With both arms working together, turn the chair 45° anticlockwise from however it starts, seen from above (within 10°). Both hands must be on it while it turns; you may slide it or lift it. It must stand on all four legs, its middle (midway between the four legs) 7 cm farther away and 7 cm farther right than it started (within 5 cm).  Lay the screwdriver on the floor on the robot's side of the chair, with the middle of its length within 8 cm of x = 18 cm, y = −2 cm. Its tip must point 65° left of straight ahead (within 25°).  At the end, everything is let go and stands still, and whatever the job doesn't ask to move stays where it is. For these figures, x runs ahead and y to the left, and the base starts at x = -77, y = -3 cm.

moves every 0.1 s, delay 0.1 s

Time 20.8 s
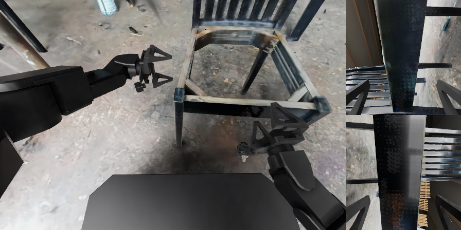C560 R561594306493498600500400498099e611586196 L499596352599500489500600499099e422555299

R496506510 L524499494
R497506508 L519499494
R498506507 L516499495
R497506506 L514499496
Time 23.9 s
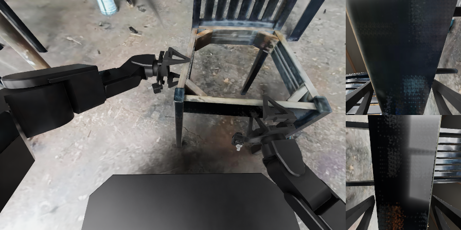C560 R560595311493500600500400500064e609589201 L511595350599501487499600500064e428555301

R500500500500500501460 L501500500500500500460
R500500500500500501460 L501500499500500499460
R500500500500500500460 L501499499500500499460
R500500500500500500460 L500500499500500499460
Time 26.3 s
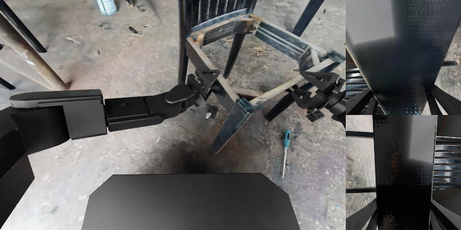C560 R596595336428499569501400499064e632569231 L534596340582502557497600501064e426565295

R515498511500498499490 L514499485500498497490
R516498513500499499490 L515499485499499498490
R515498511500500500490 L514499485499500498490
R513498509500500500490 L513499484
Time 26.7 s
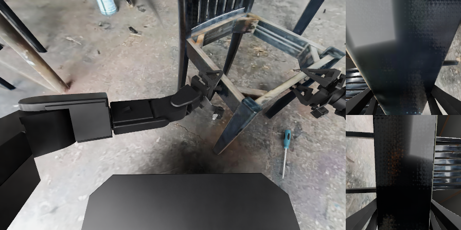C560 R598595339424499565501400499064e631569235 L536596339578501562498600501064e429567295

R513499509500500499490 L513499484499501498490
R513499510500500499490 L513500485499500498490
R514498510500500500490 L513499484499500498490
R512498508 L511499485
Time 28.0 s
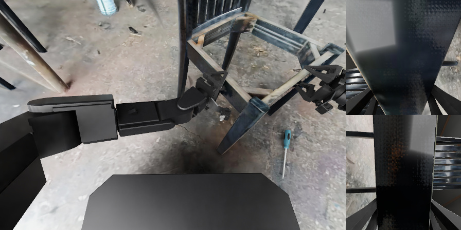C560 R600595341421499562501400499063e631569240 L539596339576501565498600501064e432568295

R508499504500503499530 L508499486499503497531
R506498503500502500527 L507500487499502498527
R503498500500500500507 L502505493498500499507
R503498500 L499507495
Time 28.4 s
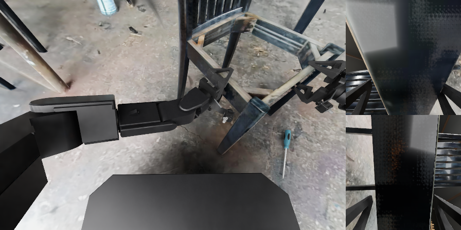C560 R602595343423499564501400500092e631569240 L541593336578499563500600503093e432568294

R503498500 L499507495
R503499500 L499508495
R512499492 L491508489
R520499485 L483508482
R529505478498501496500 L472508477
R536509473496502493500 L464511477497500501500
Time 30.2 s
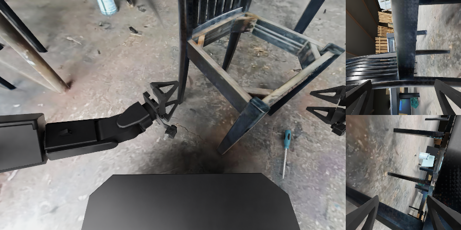C560 R617616327435547560461412526073e639555231 L498593324579498562500600503093e395559276

R499514490493499489500 L460507497497498500500
R498513490493498490500 L460507498498498501500
R499516490493498489500 L459507498
R499513492494498490500 L459509499498497501500
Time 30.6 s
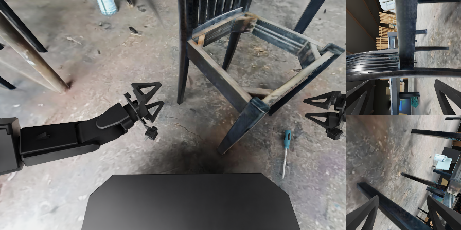C560 R618625323445563554447423536073e640553232 L485592323580497560501600503093e388554270

R499510494495499490500 L457510499497497501500
R500510495495499489500 L456511500497497501500
R499509494494498490500 L456511501498497502500e483492477
R499512494493498488500 L460512501498497503500e486494478
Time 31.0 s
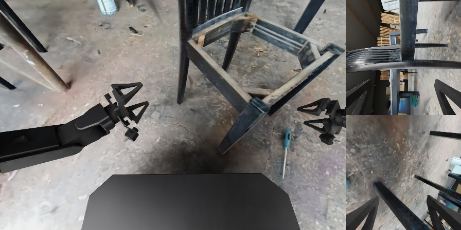C560 R618631321454574549439434543073e641552233 L474592322580497560502600503093e382550265

R500516494493499486500 L463510501498496502500
R498518492492499486500 L475508501498496501500
R496520492491499486500 L484508501499497502500
R491521494491498487500 L492508499
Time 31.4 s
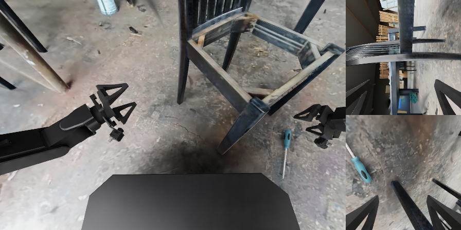C560 R623640317476590537425459552073e640553237 L465593322579498561501600502093e379547260

R488523494491498487500 L493508500
R491523493491499487500 L493508500
R492523493491499487500 L493508500
R494528494492499488500 L492507500
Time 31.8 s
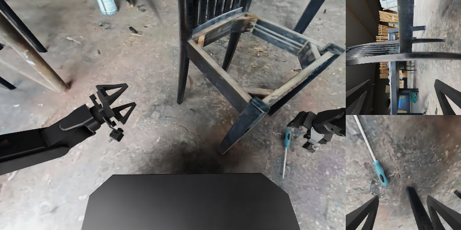C560 R622649314494597525420481557073e636557242 L465593323579498561500600502093e379547260

R494534494493499489500 L492507500
R499529493494500492500 L494506499
R501527495496501496500 L495505499
R506525499499501497500 L495505499
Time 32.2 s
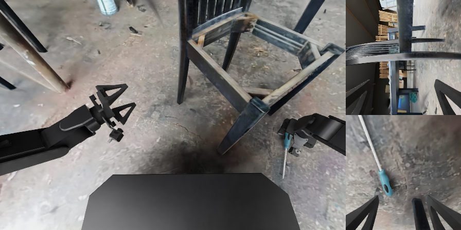C560 R620662312507598516417497556073e630565249 L465594322579499562500600502093e379547260

R506527498 L495504500
R503524496498501499500 L495504500
R504518497 L495504500
R504513499 L496503500
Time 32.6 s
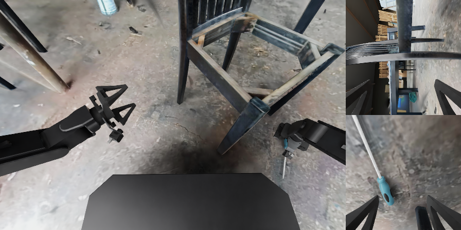C560 R620671311509599515418498557073e626570251 L464594322579499562500600502093e379548260

R504511499 L496503500
R503510499 L496503500
R502509499 L496503500
R502508500 L496503500
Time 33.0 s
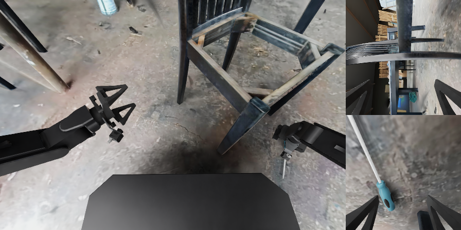C560 R621674311509598515418499557073e624572253 L464594322579499562500600502093e379548260

R501508500 L496503500
R501507499 L496503500
R501504499 L496503500
R502502499 L497502500
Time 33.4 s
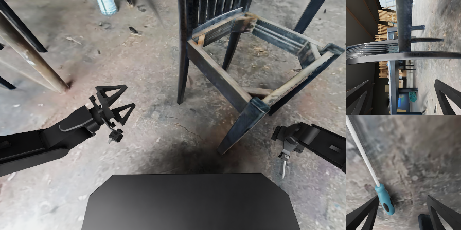C560 R621677311509599515418499558073e623573253 L464594322578499562500600501093e379548259

hold
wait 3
B499496504
B497492507
B495487509
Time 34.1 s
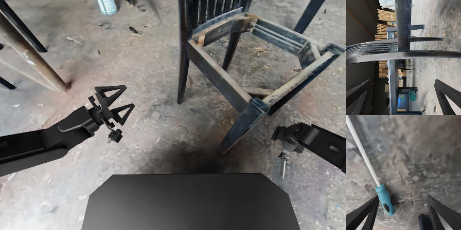C560 R621677311509598515418499557073e623573254 L463594322578499563500600501093e379547258

B493484510
B492482511
B491482511
B491482511
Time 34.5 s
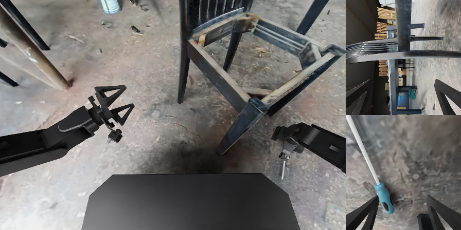C559 R622677315509598515418499557073e624574257 L464595325578499563500600501093e380548261

B491482511
B491482511
B491482511
B491482511
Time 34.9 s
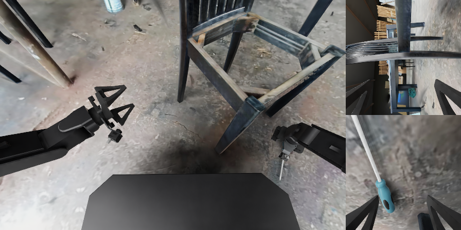C560 R622681311509598515419499558073e623577253 L464598324579499561500600501093e379551261

B491482511
B490481510
B490482510
B490481511
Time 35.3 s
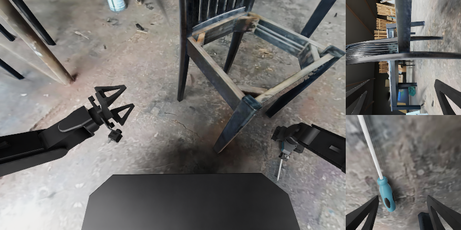C560 R621678313509598515418499557073e623575255 L463596323578499563500600501093e379549259

B491482511
B491482511
B491482511
B491482511
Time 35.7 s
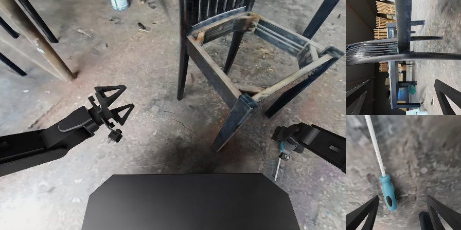C560 R622679310509598515418499557073e623576253 L464597321578499562500600501093e379550258

B491482511
B490482511
B490482511
B490482511
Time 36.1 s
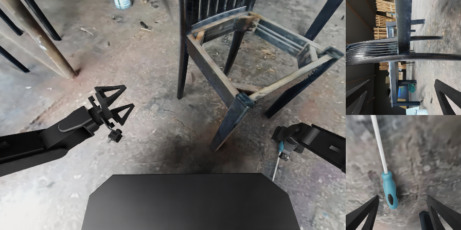C560 R620680313509598515418499557073e622576255 L462597324578499563500600501093e378550260

B491482511
B491482511
B491482511
B491482510
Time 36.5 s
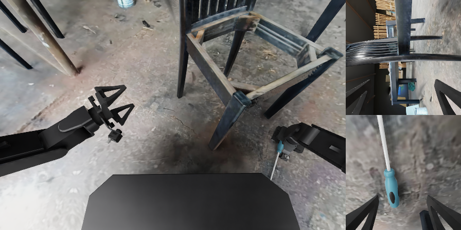C560 R622678312509598515418499557073e623575254 L463596323578499563500600501093e379549259

B490482510
B490482511
B490482511
B491482511
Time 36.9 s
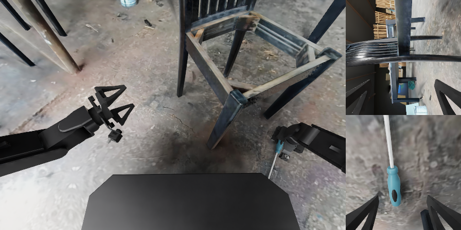C560 R626676318509598515417499556073e628572260 L467594326577499564500600501093e384547261

B491482511
B491482511
B493486508
B494491505
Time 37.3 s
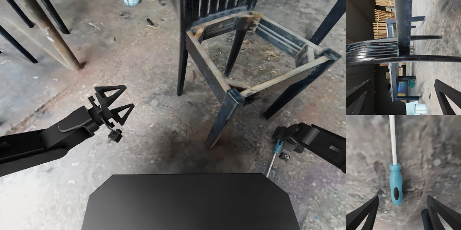C560 R621680315509598515418499557073e622576257 L463597325578499563500600501093e378550262

B496495502
hold
hold
hold
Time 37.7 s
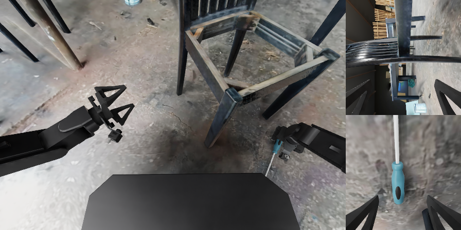C559 R622678314509598515418499557073e623575256 L464596324578499563500600501093e379549260

hold
R500503500500500499496
R501506499
R500509498
R498509498
R497509498
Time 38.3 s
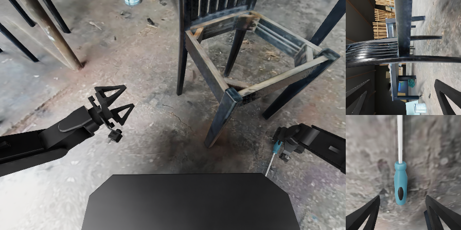C559 R623680313510598515418500557069e623576256 L463596324578499563500600501093e379549260

R499509499
R499509498499499500500
R499508499
R499507501
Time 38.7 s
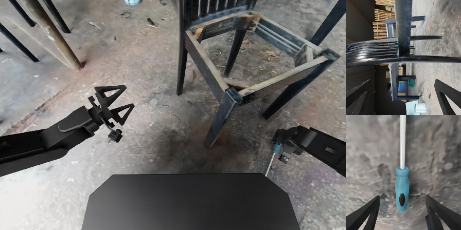C559 R623683312510598515417500556069e621577257 L463596324578499563500600501093e379549260

R499507502
R499508501
R499507501
R499507501
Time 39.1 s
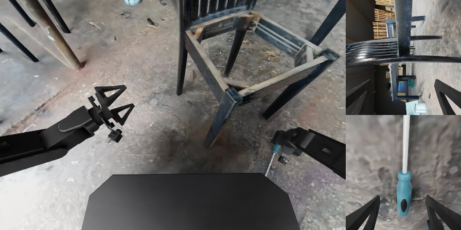C559 R624686312510598514417500556069e620578258 L463596324578499563500600501093e379549260

R499507502
R499508502
R498507501
R498506501
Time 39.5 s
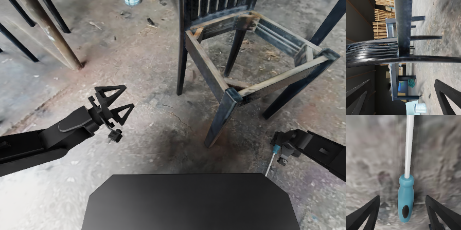C559 R624688311510598514417500556069e618579259 L463596324578499563500600501093e379549260

R498505503
R498505503
R497505503
R497505503
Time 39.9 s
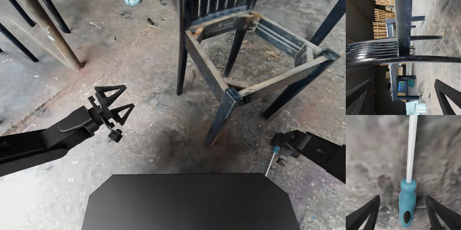C559 R625690311510598514417500556069e617580260 L463596324578499563500600501093e379549260

R497505503
R497505503
R497505503
R498505503
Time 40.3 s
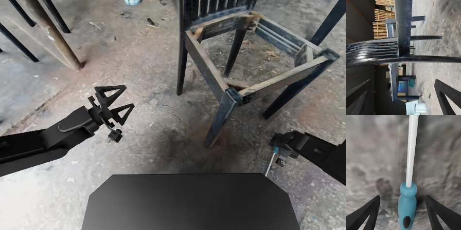C559 R624692311510598514417500556069e615581261 L463596324578499563500600501093e379549260

R498505503
R500500500
hold
R498500500
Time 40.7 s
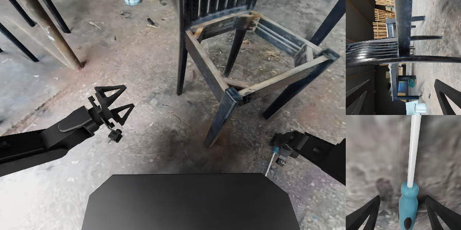C559 R625692312511598515417500556069e614581261 L463596324578499563500600501093e379549260

R496501500
R497500500499499501481
R497499500499499501481
R499498501500500501460
